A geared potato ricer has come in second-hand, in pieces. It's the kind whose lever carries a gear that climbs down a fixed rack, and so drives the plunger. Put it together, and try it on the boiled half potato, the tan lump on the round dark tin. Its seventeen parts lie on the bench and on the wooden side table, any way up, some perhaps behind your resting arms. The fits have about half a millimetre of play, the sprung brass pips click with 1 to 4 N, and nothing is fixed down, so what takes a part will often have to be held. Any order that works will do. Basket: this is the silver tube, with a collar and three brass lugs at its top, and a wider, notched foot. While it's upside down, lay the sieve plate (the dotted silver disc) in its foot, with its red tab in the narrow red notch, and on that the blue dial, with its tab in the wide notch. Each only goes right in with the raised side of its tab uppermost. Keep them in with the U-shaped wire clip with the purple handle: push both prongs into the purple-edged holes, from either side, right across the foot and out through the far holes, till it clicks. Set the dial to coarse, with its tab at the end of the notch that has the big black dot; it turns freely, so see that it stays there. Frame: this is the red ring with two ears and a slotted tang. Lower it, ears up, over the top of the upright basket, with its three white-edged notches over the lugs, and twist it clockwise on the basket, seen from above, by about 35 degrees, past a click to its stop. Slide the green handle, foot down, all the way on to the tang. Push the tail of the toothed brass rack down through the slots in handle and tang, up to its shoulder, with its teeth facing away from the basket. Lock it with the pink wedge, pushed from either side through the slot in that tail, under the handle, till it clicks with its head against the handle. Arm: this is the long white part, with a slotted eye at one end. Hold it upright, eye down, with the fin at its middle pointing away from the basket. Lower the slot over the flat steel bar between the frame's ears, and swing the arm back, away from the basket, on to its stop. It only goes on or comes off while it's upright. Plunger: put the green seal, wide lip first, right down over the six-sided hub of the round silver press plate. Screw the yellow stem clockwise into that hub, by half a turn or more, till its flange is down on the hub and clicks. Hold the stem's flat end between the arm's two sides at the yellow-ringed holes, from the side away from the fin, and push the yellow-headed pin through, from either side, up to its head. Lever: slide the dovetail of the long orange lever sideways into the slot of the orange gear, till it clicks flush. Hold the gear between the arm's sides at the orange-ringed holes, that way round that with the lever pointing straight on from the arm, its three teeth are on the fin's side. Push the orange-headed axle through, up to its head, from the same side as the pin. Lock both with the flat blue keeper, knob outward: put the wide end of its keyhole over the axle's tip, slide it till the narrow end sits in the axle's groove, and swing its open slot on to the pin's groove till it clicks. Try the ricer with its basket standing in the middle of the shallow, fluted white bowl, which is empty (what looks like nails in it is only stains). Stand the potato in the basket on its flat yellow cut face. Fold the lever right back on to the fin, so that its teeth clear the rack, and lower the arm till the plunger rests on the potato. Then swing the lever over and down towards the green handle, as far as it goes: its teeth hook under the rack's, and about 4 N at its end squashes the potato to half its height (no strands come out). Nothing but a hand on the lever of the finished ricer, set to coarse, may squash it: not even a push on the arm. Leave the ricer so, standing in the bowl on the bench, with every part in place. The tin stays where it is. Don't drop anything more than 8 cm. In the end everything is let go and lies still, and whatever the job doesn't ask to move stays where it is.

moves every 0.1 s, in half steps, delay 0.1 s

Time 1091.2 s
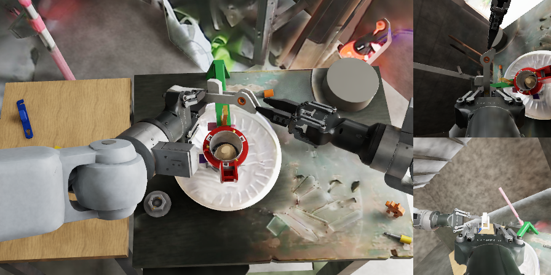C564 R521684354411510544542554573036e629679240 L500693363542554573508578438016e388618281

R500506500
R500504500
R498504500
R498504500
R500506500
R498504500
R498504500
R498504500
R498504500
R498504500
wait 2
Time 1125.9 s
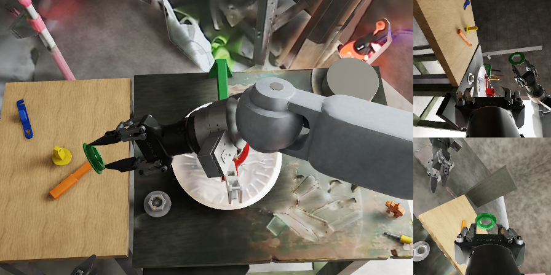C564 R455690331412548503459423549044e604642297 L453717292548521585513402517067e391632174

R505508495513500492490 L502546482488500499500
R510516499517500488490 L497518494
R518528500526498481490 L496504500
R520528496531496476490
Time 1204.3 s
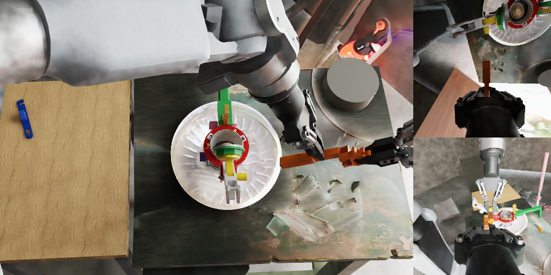C564 R556675325415553499512521597012e638583255 L545684329549585480513516598012e439575302

L499498492
L499498494
L499498492e486508502
L499498490e484508502
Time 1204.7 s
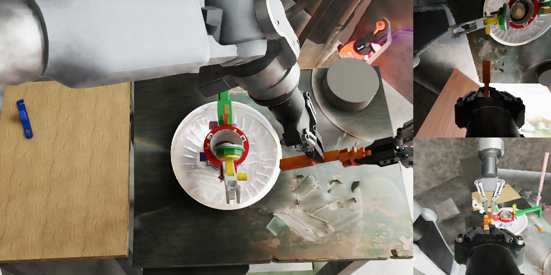C564 R555675325415553499512521597012e638583255 L545684328549585480513516598012e439575302

L501498488
L500500486
L500498486
L500498484
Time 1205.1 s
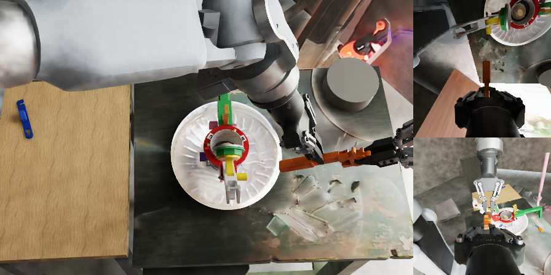C564 R555675324415553499512522597012e638583255 L545684327549585480513515598012e437576302

R502502502 L500498486
R502502504 L501498488
R502502504 L501498488
R502502504 L501498488
R502502504 L501498488
R502502504 L501498488
R502500504 L501498488
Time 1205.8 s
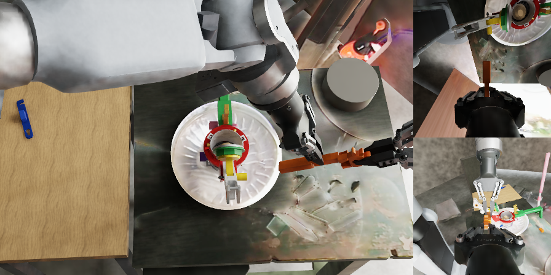C564 R555675324415553499512521597012e638583255 L545684326549585480513515598012e437576301

L501500492
L501500494
L501500494
L501500494
L501500494
L501500494
L501500494
L502500496
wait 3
L499500494
L499498492
L499500494
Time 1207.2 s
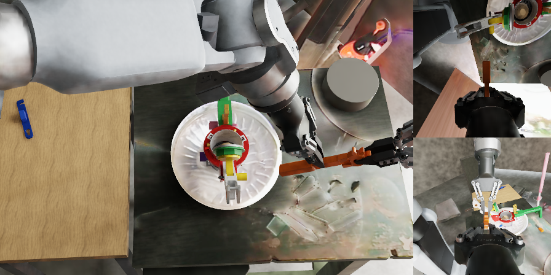C564 R555675324415553499512522597012e638583255 L545684325549585480513516598012e436576301

L500500496
hold
hold
hold
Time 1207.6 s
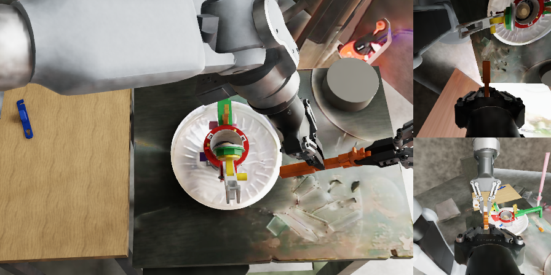C564 R555675324415553499512521597012e638583255 L545684324549585479513516598012e436575301

L498500502
L500500504
hold
hold
hold
hold
L500502504
L501502506
L500502504
L500502504
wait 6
L498500504502500500490
L501500506504500500490
L501500506
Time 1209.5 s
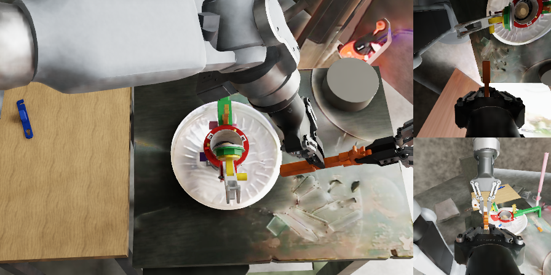C564 R556675325415553500513521597012e638583255 L545684325549585480514516598012e437576301

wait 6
L500500504
L501500506
L501500506
L500500504
L500500504
L500500504
L500500504
L500500504
L500500504
L500500504
hold
hold
hold
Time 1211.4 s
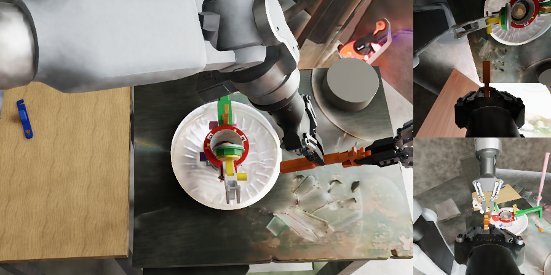C564 R555675324415553499512522597012e638583255 L545684326549585481513514598012e437576301

R502502504 L499500494
R502502504 L500500496
R502502504 L501500494
L501500492
L499498490
L499498488
L500498486
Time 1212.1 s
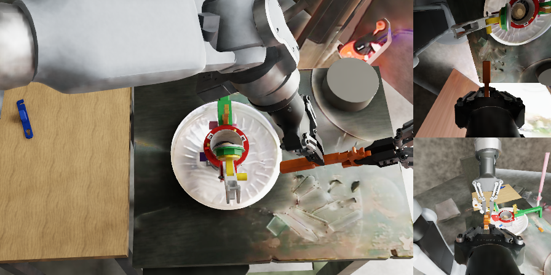C564 R555675324415553499512521597012e638583255 L545684326549585482513514598012e437576301

L500498484
L500496486
L501498490
L499498492
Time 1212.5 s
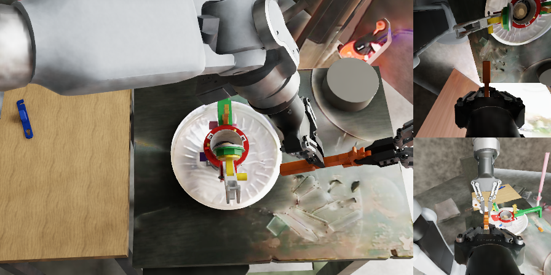C564 R555675324415553499512521597012e638583255 L545684325549585481513514598012e436575301

L499498492
L499498492
L499498492
L499498492
L501498492
L501500494
L502500496
hold
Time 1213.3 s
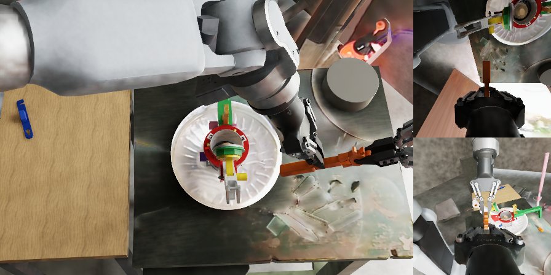C564 R555675324415553499512521597012e638583255 L545684325549585481513514598012e436575301

hold
L500500498500500500514
L500500498500500500511
L500500498500500500509
R499500494 L499500506
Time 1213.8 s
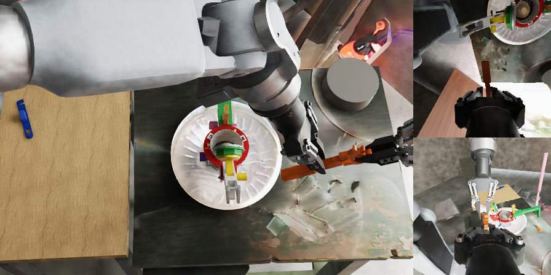C564 R556675325415553500513521597012e638583255 L545684323549585480514515598022e436575301

R500500496 L499500506
R500500496 L499500506
R498498496 L499500506
R498498496 L489482511
R498500496 L478464515
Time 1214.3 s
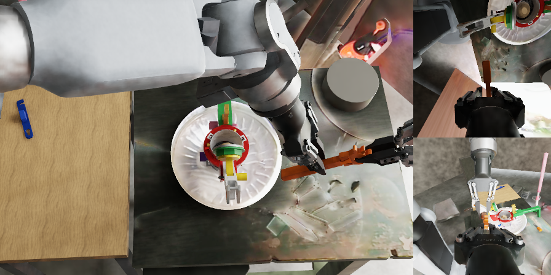C564 R556676325415553500513521597012e638583255 L545683323549585480514515598022e435574300

R498498496 L468448522500492500500
R498498496 L462442522498486502500
R498498496 L476464515498490502500
R498500496 L485484508494480501500
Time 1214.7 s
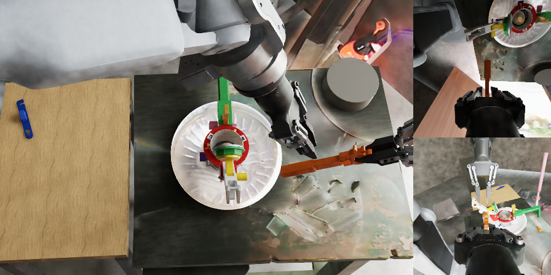C564 R556676325415553500513521597012e638583255 L539672327550585482508516598022e430570295

R498500496 L487492508490468501500
L483492508490464503500e491472473
L485492506488464503500e501462470
L479496508488462503500
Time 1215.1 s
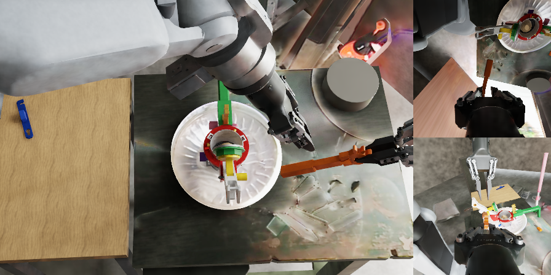C564 R556675325415553500513521597012e638583255 L537670328554584488483525596022e427567291

L479496508488462501500
L479496508488464501500e497470470
L481494508488464499500e508462467
R521494508492514501490 L479496512490464499500
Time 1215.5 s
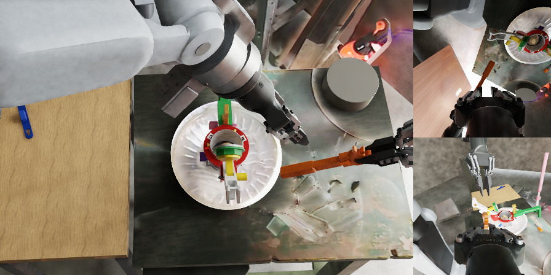C564 R556675325415553499513521597012e638583254 L534668329556582495459534585022e425562286

R542490517482526500490 L477498511488464499500
R547488525478532501490 L479496508486464498500
R537488528480532502490e516506468 L479496510488464497500e503474471
R518492530480532502490e515508474 L479498510488464497500e507474471
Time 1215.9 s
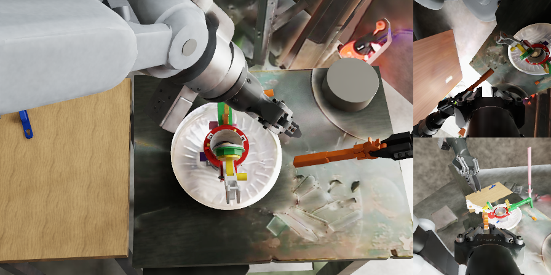C564 R563674329416553509531535588012e640583251 L531666331559581502439543567022e425558281

R501494530480532502490 L477500511488464497500
R471494531480530504490 L477502511485466496505
R452496534480530504490 L477500511485466494505
R435502526482526504490 L477500513487468495505
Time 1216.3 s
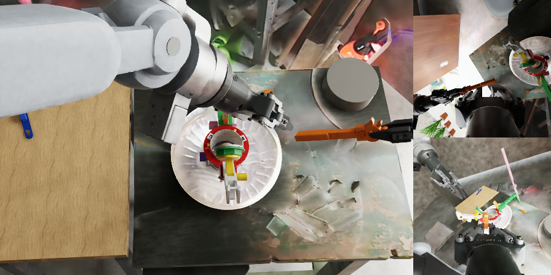C564 R559673336418553521550548572012e641583249 L528666333561579509427552545025e424555276

R428502522485522506490e496506519 L479502510489472495500
R435504516487516506490e496510521 L485502508491478495500
R436502518489514505490 L485502508491478495500
R430504518488514503490 L485502508489476495500
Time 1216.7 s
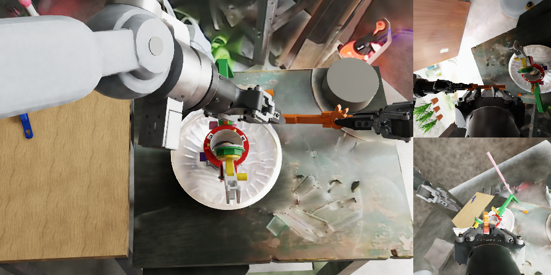C564 R547673341419552528557557559012e639583253 L525666334562577514423558527027e422554274

R425506517488514503490 L483504508489476495500
R453504508494508503490e494510521 L487502506494486499500
R453504508494508503490e498516520 L487502506494486497500
R442504517491514505490 L487502510491480495500
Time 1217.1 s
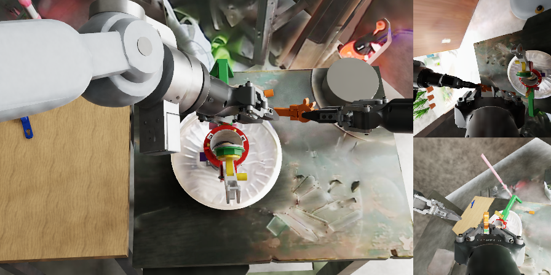C564 R536674345421552532561562550012e636583260 L523665335563576517422561513027e421554272

R423502515491514505490 L483506510491478495500
R451502508494506503490 L489504505496488496500
R480500498 L485504506491482495500
L481504510487470491500
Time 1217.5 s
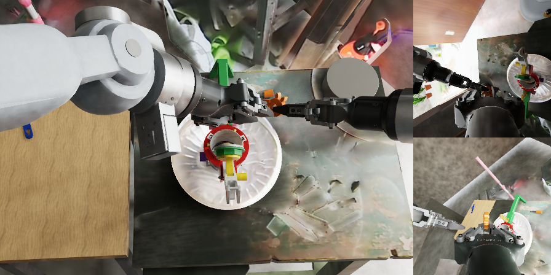C564 R526675346422552534562565543012e633584264 L521666337564574521424565499027e418554271

L477508511484466488500
L477510509482468488500e468520498
L477510511482468488500
L481510510482468486500
